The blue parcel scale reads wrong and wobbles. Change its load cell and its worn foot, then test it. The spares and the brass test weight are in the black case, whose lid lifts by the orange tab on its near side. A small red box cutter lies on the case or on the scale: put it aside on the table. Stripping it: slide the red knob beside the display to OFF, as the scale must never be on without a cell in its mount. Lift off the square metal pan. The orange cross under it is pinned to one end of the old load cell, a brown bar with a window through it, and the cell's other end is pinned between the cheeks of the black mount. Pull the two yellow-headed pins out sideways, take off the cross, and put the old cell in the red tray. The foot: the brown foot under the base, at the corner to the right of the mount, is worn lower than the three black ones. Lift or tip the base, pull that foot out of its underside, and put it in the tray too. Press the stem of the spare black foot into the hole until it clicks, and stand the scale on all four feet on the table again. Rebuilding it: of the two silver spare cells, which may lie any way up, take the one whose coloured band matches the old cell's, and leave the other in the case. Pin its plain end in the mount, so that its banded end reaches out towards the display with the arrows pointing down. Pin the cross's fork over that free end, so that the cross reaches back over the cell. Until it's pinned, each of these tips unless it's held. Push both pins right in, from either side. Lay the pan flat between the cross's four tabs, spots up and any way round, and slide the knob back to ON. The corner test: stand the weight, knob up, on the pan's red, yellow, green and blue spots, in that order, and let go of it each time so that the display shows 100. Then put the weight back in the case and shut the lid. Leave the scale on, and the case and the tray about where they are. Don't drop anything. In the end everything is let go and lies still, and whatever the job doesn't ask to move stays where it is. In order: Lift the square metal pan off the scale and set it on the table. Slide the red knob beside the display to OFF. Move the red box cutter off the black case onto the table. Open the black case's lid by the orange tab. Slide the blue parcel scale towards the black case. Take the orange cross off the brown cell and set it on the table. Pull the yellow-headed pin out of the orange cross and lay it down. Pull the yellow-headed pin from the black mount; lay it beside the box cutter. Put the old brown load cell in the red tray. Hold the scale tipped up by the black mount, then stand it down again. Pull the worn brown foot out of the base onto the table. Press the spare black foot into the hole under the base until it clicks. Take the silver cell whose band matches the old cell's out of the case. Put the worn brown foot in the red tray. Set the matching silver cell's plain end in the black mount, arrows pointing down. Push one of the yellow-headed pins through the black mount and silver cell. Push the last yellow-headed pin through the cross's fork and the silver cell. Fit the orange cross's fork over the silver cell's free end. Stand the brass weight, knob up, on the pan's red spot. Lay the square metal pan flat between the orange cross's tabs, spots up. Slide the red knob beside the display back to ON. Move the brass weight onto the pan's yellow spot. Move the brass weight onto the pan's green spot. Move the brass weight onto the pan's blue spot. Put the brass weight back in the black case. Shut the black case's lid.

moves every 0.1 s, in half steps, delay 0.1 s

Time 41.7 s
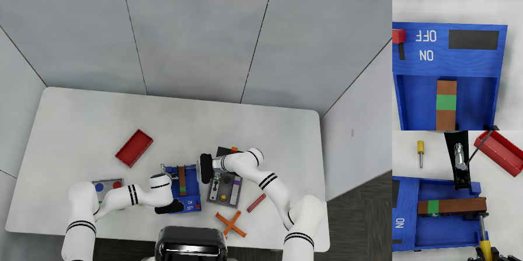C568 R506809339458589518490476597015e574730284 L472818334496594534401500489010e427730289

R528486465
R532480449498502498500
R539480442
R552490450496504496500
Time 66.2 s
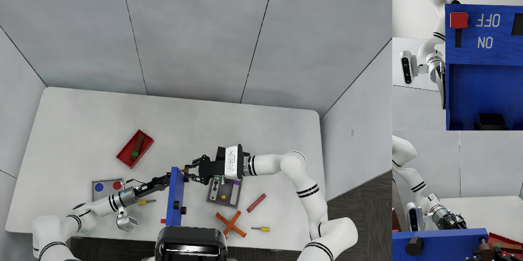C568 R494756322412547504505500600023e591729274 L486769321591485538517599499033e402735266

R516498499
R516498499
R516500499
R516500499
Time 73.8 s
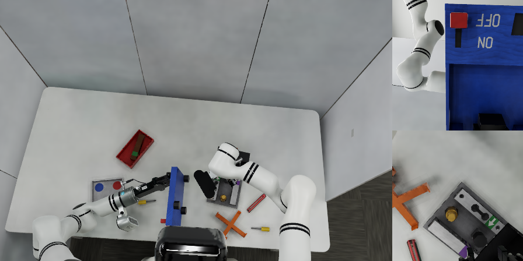C568 R531803330511599508447499585040e566717295 L486769321591485538517599499033e402735266

R508500508502496496500
R506500506
R504500504
hold
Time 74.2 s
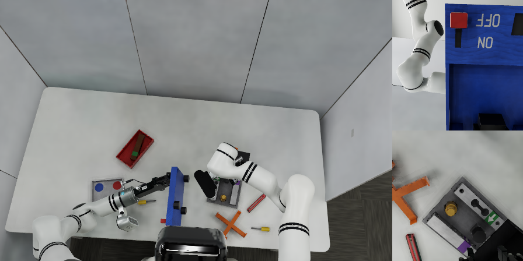C568 R533803331514599510446499584040e565716295 L486769321591485538517599499033e402735266

hold
hold
R498524498
R494548496500500498500
R492556492
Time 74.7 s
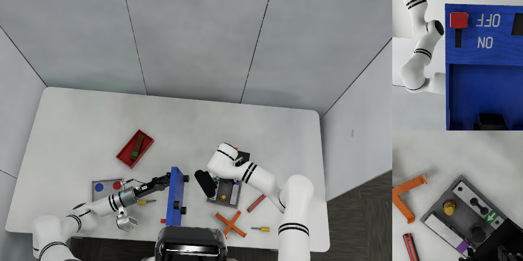C568 R533806332514598510446499584040e565717295 L486769321591485538517599499033e402735266

R490548492
R496540496
R498536498
R498520498498500500472
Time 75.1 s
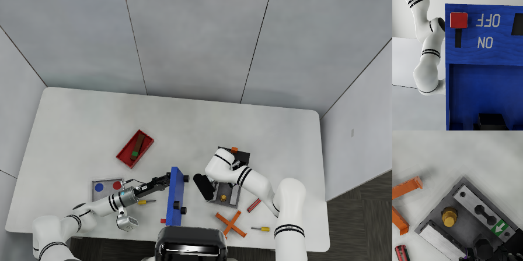C568 R532815331515598510446500584040e562722293 L486769321591485538517599499033e402735266

R498506496498500500472
R496500498500500500482
R496500498500500500489
R496500498500498500489
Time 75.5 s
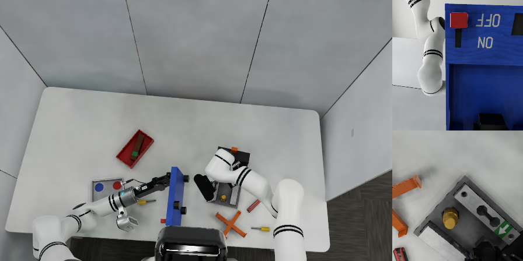C568 R533817331515598509446500584023e561722293 L486769321591485538517599499033e402735266

R496500498500498500489
R496482498
R498464498
R500456500
R500458502
R502438504
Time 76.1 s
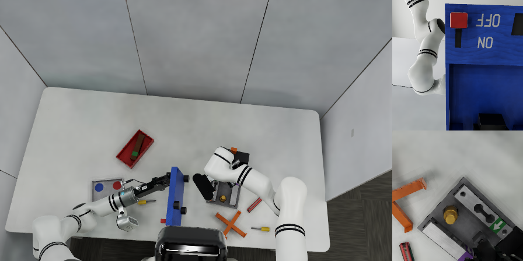C568 R532810330515598509445501584023e563719294 L486769321591485538517599499033e402735266

R504416504
R498412502499506512490
R492416498495510522490
R494440496493514528490
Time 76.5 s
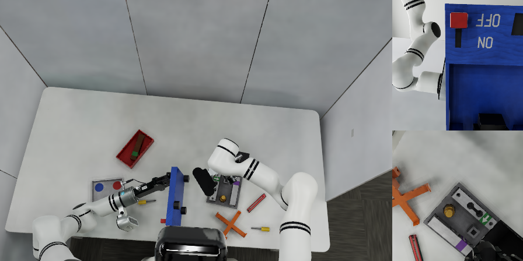C568 R529794330508599507447498585023e567713296 L486769321591485538517599499033e402735266

R492460494491514530490e547506484
R490468492489514532490e543514480
R485470489489514532490
R486470491491514532490
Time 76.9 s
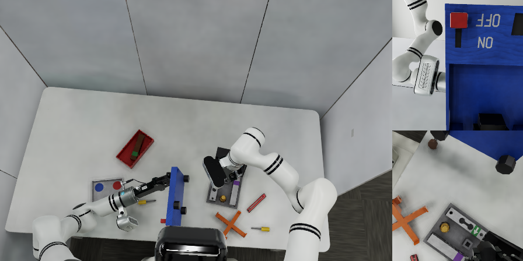C568 R526784329485599501456492590023e576713293 L486769321591485538517599499033e402735266

R484468493492514534490
R486468493490516534490
R486468493489516532490
R486470493489514532490
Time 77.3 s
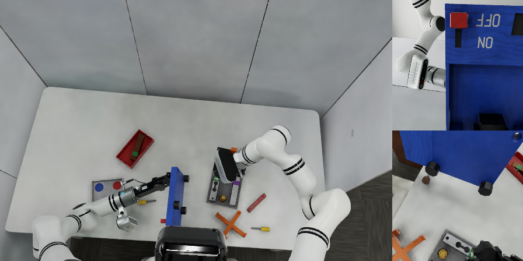C568 R521777327460592497468489594023e584716289 L486769321591485538517599499033e402735266

R484468491490514534490
R484468491490516534490
R482468493492514534490
R482468493492514534490
